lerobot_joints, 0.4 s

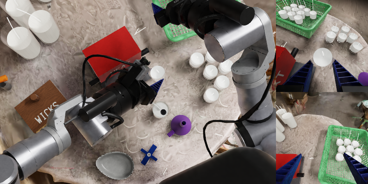R joints -28 -11 -9 -115 -15 81 -93, 536 -222 254, 80 13 -59, 16 -99 0, 103. L joints -68 36 -94 -83 64 -1 80, 383 -118 102, 24 -83 -51, -93 -34 13, 46. Camera 184 30 1044, 18 -8 -98, -41 -91 0
{"right_j1.pos": -28.1, "right_j2.pos": -11.0, "right_j3.pos": -8.6, "right_j4.pos": -114.6, "right_j5.pos": -15.0, "right_j6.pos": 81.2, "right_j7.pos": -93.0, "right_grip.pos": 100, "left_j1.pos": -67.9, "left_j2.pos": 35.5, "left_j3.pos": -94.0, "left_j4.pos": -82.7, "left_j5.pos": 64.3, "left_j6.pos": -1.2, "left_j7.pos": 79.6, "left_grip.pos": 44}

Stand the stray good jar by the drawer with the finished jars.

{"right_j1.pos": -28.1, "right_j2.pos": -11.0, "right_j3.pos": -8.6, "right_j4.pos": -114.6, "right_j5.pos": -15.0, "right_j6.pos": 81.2, "right_j7.pos": -93.0, "right_grip.pos": 100, "left_j1.pos": -49.4, "left_j2.pos": 14.3, "left_j3.pos": -67.0, "left_j4.pos": -72.6, "left_j5.pos": 33.1, "left_j6.pos": 25.9, "left_j7.pos": 79.4, "left_grip.pos": 0}
